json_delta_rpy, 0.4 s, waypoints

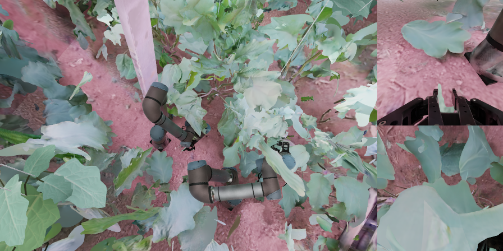R 374 -428 434, 50 -1 -86, 0 100 -1, 88. L 75 164 44, -61 24 -75, 30 95 6, 30. Camera -280 -187 1758, 29 24 -92, 64 -77 0

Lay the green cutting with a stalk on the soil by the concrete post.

{"left": {"position": {"x": 34.8, "y": 10.7, "z": 10.1}, "rotation": {"roll": -3.4, "pitch": 0.3, "yaw": 7.1}}}
